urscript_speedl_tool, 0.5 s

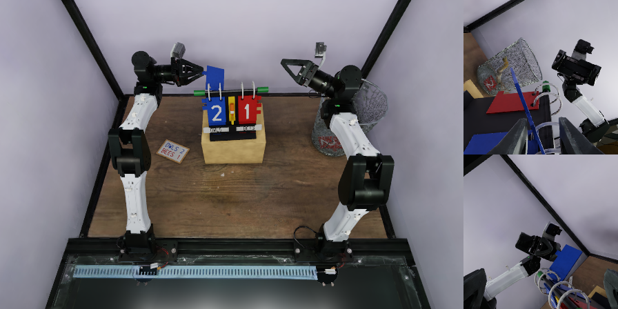R 159 523 638, -87 -18 46, 24 67 71, 93. L -115 605 702, 100 -1 5, 1 -91 -42, 23. Camera 959, -1 86 52, 100 1 0

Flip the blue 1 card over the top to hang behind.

speedl(in_tool([0.000, 0.000, 0.000, 0.00, 0.00, 0.00]), a=5) # right
rq_move(0) # right
speedl(in_tool([-0.001, 0.000, 0.000, 0.00, 0.00, 0.00]), a=5) # left
rq_move(190) # left
